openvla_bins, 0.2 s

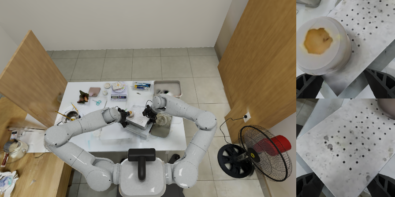R -10 161 1247, -40 56 72, -33 -83 45, 58. L -158 156 1252, 33 20 92, 34 89 -31, 58. Camera 1293, -2 -54 -84

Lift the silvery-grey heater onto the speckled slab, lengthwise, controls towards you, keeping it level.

140 131 126 129 139 146 135 141 124 131 128 140 145 137
